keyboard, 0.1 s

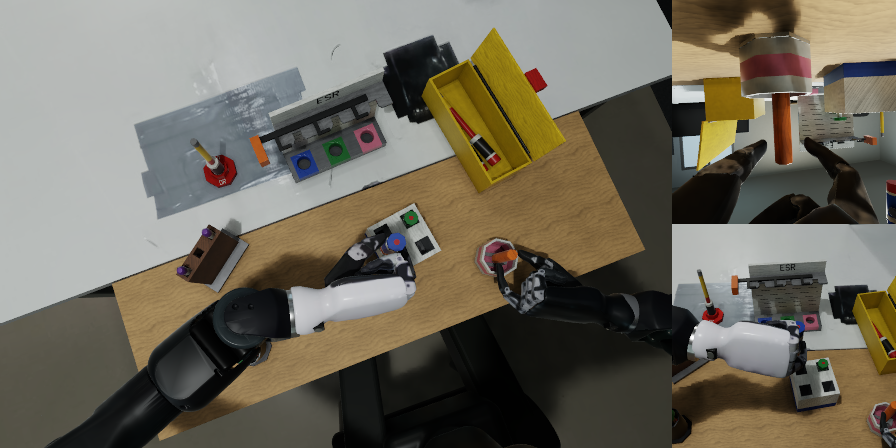R 283 754 58, -49 34 80, -86 -5 -50, 34, tips 4 96 177, 6 148 193, -8 97 125, -27 96 127, -46 99 126. L 76 613 70, 32 58 75, 91 1 -41, 18, tips 37 100 156, 39 144 165, 38 104 105, 57 107 99, 74 111 95. Camera 841, 0 99 16, 100 0 0

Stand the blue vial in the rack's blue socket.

R> r1 k1 z7 L> x18
